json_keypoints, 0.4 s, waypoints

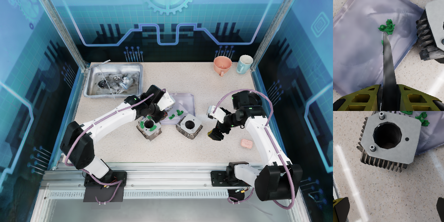R 215 -211 159, 21 51 -83, 92 -40 -2, 92. L 286 28 158, 35 -39 -85, -82 -57 -7, 17. Camera -169 2 960, 50 1 -86, 0 -100 -1
{"right": {"points": [190.6, -272.5, 258.8, 164.1, -188.6, 159.8, 266.8, -233.6, 157.7]}, "left": {"points": [244.5, 74.4, 260.5, 271.1, 16.9, 156.8, 301.4, 38.2, 159.5]}}

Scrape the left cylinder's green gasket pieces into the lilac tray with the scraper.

{"right": {"points": [175.5, -212.1, 258.3, 161.7, -126.6, 157.8, 256.7, -187.8, 156.3]}, "left": {"points": [254.2, 114.0, 282.3, 276.5, 54.9, 179.8, 294.9, 62.5, 181.4]}}
